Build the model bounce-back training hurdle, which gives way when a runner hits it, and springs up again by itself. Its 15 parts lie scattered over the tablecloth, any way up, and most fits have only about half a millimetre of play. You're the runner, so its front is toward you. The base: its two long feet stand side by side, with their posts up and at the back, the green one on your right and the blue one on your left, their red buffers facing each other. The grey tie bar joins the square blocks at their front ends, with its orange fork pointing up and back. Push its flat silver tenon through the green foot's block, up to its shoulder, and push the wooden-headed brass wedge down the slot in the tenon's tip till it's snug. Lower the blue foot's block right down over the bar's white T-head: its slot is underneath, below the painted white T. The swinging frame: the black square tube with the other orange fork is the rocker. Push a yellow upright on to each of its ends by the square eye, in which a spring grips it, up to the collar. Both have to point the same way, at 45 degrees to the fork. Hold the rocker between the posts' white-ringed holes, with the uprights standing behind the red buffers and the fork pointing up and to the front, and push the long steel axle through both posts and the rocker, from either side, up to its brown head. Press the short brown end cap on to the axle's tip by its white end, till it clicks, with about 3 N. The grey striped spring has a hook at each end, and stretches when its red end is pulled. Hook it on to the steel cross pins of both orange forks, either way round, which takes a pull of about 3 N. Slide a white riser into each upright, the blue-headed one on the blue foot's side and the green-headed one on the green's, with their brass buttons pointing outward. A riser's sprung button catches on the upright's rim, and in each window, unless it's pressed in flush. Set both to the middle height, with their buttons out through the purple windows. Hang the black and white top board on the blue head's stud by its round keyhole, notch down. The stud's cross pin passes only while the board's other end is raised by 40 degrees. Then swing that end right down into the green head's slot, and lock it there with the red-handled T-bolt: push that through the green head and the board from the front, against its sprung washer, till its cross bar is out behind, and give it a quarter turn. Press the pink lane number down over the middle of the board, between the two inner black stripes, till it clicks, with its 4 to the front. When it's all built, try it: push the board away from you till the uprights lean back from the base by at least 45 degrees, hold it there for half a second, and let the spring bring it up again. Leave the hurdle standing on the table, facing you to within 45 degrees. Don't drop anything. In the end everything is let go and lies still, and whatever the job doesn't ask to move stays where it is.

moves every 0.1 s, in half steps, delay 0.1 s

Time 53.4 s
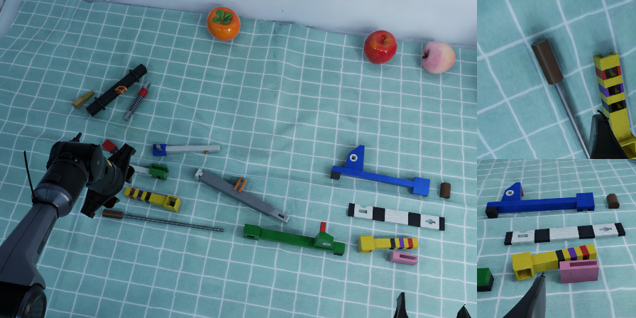C566 R584725283514537592598509481099 L442734341505598519546481587034

L495562529467464497500
L498536512480478499500
L499516504490488500500
L500504500496494499500
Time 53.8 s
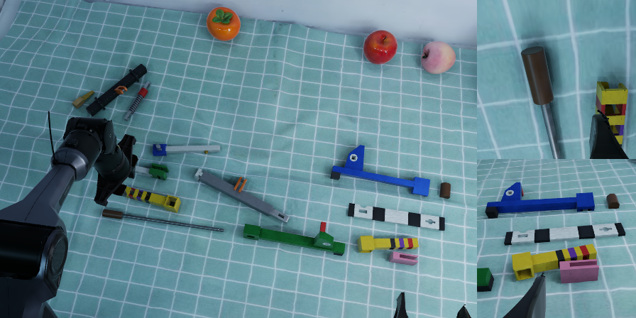C566 R584725283514537592598509481099 L441744346503600504530496595034

hold
hold
L500514498
L499526496496496499500
L501540496
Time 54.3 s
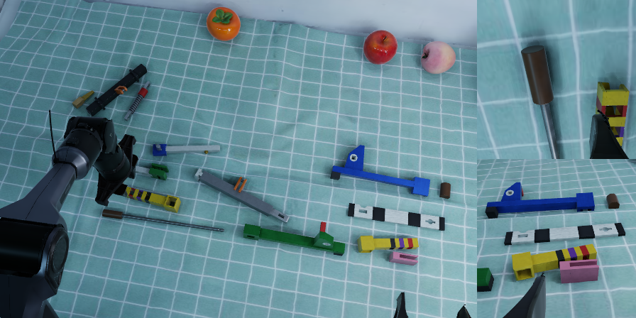C566 R584725283514537592598509481099 L441745346503600502529497596034

L501550494498496498500
L503550495
L504546497
L504534499
